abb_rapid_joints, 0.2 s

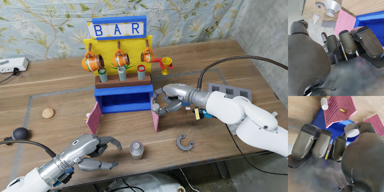R joints -62 -64 -12 -136 -6 -24 24, 467 -99 180, -3 50 -87, -100 5 6, 30, tips -53 -141 235, -53 -183 237, -22 -139 139, -2 -145 133, 13 -153 127. L joints 80 62 10 -112 10 -38 0, 318 75 167, -21 -74 -63, 91 -38 14, 38, tips -54 146 218, -55 196 219, -21 150 135, -3 156 125, 14 163 110. Camera 108 26 793, 57 -12 -82, -20 -98 0
T_ROB_R: MoveAbsJ [-62.0,-63.6,-11.5,-135.9,-5.6,-24.5,23.6], vmax, fine, tool0;
T_ROB_R: g_MoveTo 30.2;
T_ROB_R: Set_thumb [-53.2,-140.6,235.3];
T_ROB_R: Set_index [-53.2,-183.3,236.6];
T_ROB_R: Set_middle [-21.6,-139.5,139.5];
T_ROB_R: Set_ring [-1.9,-144.7,133.5];
T_ROB_R: Set_little [12.7,-153.3,126.5];
T_ROB_L: MoveAbsJ [79.5,61.9,9.7,-112.4,10.3,-38.4,0.4], vmax, fine, tool0;
T_ROB_L: g_MoveTo 38.0;
T_ROB_L: Set_thumb [-54.4,146.3,218.5];
T_ROB_L: Set_index [-54.8,196.2,219.2];
T_ROB_L: Set_middle [-20.6,150.5,135.3];
T_ROB_L: Set_ring [-3.0,156.5,125.4];
T_ROB_L: Set_little [14.2,163.4,110.0];

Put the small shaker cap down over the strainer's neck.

T_ROB_R: MoveAbsJ [-62.7,-63.8,-12.2,-139.4,-6.4,-26.6,23.7], vmax, fine, tool0;
T_ROB_R: g_MoveTo 0.0;
T_ROB_L: MoveAbsJ [79.4,62.1,9.6,-112.0,9.9,-39.0,0.4], vmax, fine, tool0;
T_ROB_L: g_MoveTo 40.4;
T_ROB_L: Set_thumb [-54.4,146.5,218.4];
T_ROB_L: Set_index [-54.7,195.9,219.1];
T_ROB_L: Set_ring [-2.9,156.4,125.6];
